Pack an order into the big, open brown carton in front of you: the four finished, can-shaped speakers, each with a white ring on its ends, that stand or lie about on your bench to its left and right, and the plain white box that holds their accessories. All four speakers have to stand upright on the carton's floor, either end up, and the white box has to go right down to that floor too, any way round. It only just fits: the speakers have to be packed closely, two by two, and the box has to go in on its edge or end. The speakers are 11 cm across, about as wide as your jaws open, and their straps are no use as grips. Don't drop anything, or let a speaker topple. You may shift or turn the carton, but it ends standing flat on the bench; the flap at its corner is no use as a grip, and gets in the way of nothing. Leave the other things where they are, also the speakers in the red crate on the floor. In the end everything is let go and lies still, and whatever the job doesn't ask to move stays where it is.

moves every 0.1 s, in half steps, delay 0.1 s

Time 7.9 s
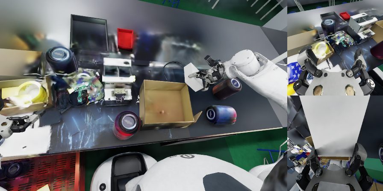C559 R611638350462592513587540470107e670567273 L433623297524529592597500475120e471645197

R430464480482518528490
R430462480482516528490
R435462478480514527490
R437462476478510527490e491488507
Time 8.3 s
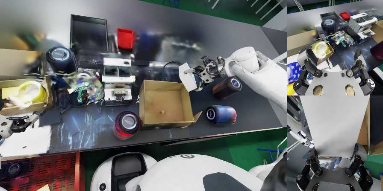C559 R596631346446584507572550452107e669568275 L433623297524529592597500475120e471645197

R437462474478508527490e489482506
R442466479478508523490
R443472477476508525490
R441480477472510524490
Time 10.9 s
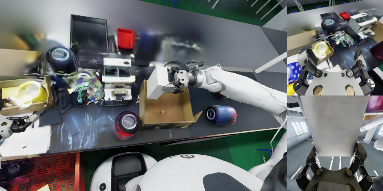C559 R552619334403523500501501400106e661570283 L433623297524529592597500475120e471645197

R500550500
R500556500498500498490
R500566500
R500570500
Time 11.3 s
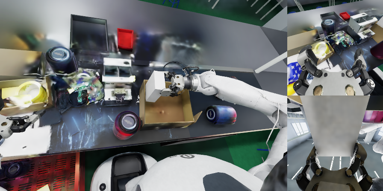C559 R552627334403523500500500400106e659573285 L433623297524529592597500475120e471645197

R498570498
R498566500
R491550505
R487538508502500500490
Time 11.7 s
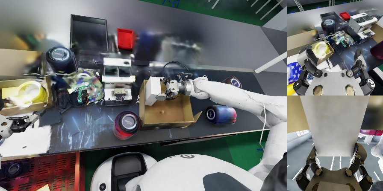C559 R552642335403523500500500400106e655580289 L433623297524529592597500475120e471645197

R487524508
R489518508e471498518
R491512507e471490516
R495512503
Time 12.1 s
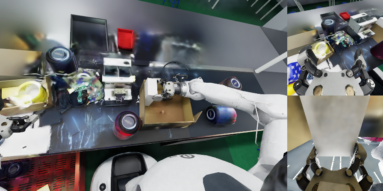C559 R550647336403523500500501400106e651583291 L433623297524529592597500475120e471645197

R500506502
hold
hold
hold
R498500500500498500515
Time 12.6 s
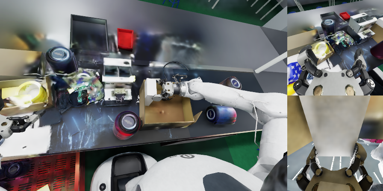C559 R550648336403523500500501400106e649582292 L433623297524529592597500475120e471645197

R498500500500498500515
R500500500500500500513
hold
hold
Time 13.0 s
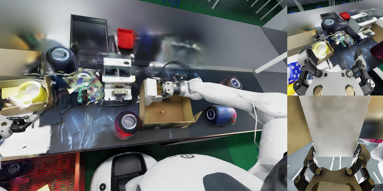C559 R549648336403523500501501400120e649582292 L433623297524529592597500475120e471645197

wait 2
R512492500
R524484500
R536452501
R542426500
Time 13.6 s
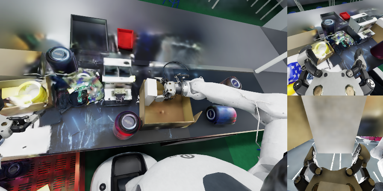C559 R553646336403523499501501400120e652580291 L433623297524529592597500475120e471645197

R536414503502500498500
R528420502505500497500
R540450500509494491500
R559482499514490486500
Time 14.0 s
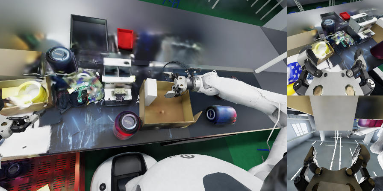C559 R560631336403526498503503400120e660572284 L433623297524529592597500475120e471645197

R582508504517492478500
R598518509520492473500
R605520518521494469500
R604516524519496466500e514468474
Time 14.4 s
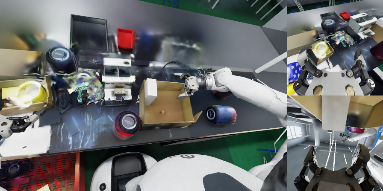C559 R577634336410543495512514402120e665568278 L433623297524529592597500475120e471645197

R603514526519500464500e510460475
R603514526520500462500
R604514522516504462500
R606514522516506462500
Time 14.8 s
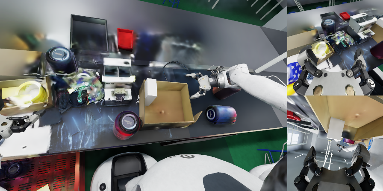C559 R599638340425566501518523404120e668562273 L433623297524529592597500475120e471645197

R607512516514506464500e506462471
R605512512511508465500e500456474
R611514502508510461500
R612512496506512462500
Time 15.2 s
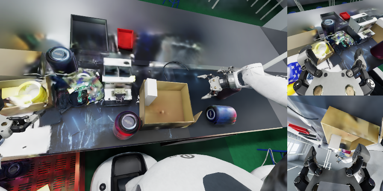C559 R621642343446584511520525405120e670556267 L433623297524529592597500475120e471645197

R611510486503512466500
R613512476501512468500e492456473
R610514466497514469500e481448479
R616512457491514468500
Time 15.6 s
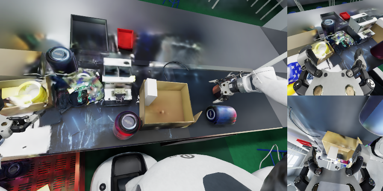C559 R644645339470594516518522404120e671550260 L433623297524529592597500475120e471645197

R611514448488514474500
R608514441487514476500
R598512440487512480500e474462496
R592510441487512482500e464460509
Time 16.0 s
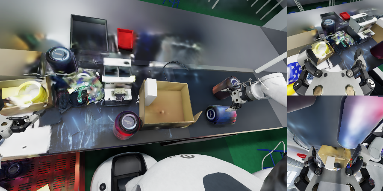C559 R666648328489599510511511401120e670545256 L433623297524529592597500475120e471645197

R579512447486510484500
R561514457488508488500
R541510472493504493500e475486520
R527508482497504495500e468482528
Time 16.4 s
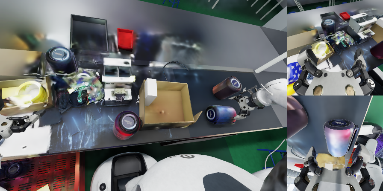C559 R680651319498600502506502400120e666541257 L433623297524529592597500475120e471645197

R518502489497502495500
R507500495
hold
hold
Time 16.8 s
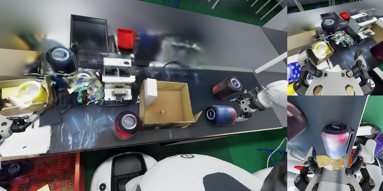C559 R682651317500600500505500400120e663539260 L433623297524529592597500475120e471645197

hold
R502514500
R502530498
R498546498
R498554498e495522534
R498558498e492524537
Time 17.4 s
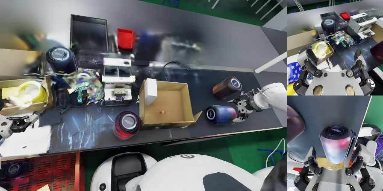C559 R683658317501600501505501400120e663542262 L433623297524529592597500475120e471645197

R503556492
R499546496
R498536498
R498518502
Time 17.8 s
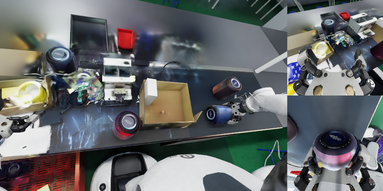C559 R683668317501600500505500400120e663546268 L433623297524529592597500475120e471645197

R498506500
hold
hold
R500500502500500500460
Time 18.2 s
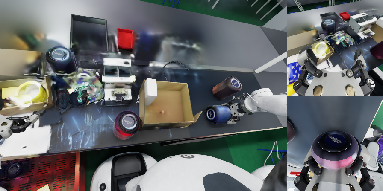C559 R683669317501600500505500400120e664547268 L433623297524529592597500475120e471645197

R500500502500500500460
R500500502500500500460
R500500500500500500460
R500500500500500500460
